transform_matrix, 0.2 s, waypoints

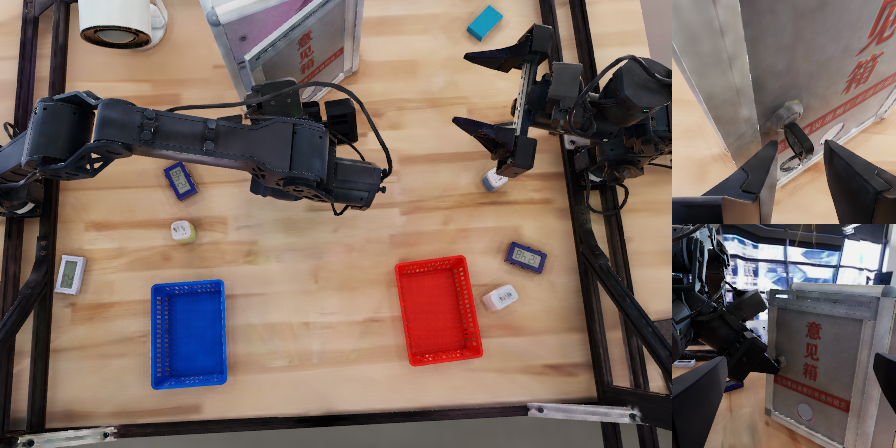R 48 -209 231, 24 97 11, 97 -25 8, 80. L 82 29 137, 79 6 -61, 9 -100 3, 24. Camera -247 -25 848, 21 -1 -98, -6 -100 0
right matrix: -0.102 0.966 0.237 0.048 -0.089 -0.246 0.965 -0.209 0.991 0.077 0.111 0.231; gripper: 0.080
left matrix: 0.602 0.094 0.793 0.082 0.077 -0.995 0.059 0.029 0.795 0.025 -0.606 0.137; gripper: 0.024

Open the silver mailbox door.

left matrix: 0.535 -0.004 0.845 0.066 0.001 -1.000 -0.006 0.029 0.845 0.004 -0.535 0.139
